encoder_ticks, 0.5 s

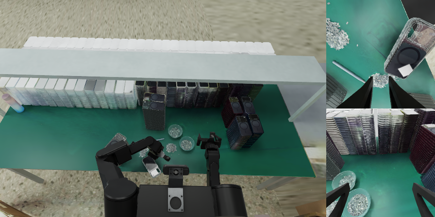R joints 2 5 -2 -113 -6 0 42, 439 -236 267, 93 -1 -37, -1 -100 -1, 99. L joints 45 -25 -73 86 24 -62 -68, 364 93 118, 12 2 -99, -84 54 -9, 25. Camera -108 48 1356, 57 0 -82, 2 -100 1
2074,2106,2022,765,1976,2043,2526,99,2555,1761,1219,3032,2323,1339,1271,25

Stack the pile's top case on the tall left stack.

2074,2106,2022,765,1976,2043,2526,99,2555,1732,1118,3108,2155,1233,1371,26
